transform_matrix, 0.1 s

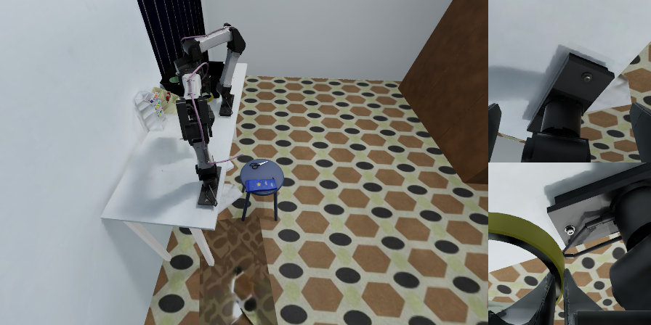R 91 -226 162, -4 -13 -99, -32 -94 14, 5. L 62 122 188, 10 -3 -99, -91 -41 -8, 87. Camera -197 831 846, 5 -63 -78, -100 -7 0
right matrix: 0.947 -0.319 -0.036 0.091 -0.321 -0.938 -0.135 -0.226 0.010 0.139 -0.990 0.162; gripper: 0.005
left matrix: 0.408 -0.907 0.102 0.062 -0.910 -0.413 -0.028 0.122 0.068 -0.081 -0.994 0.188; gripper: 0.087

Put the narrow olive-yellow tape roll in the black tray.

right matrix: 0.910 -0.414 -0.007 0.116 -0.410 -0.901 -0.140 -0.253 0.051 0.130 -0.990 0.176; gripper: 0.000
left matrix: 0.295 -0.952 0.078 0.027 -0.955 -0.296 0.002 0.106 0.021 -0.075 -0.997 0.164
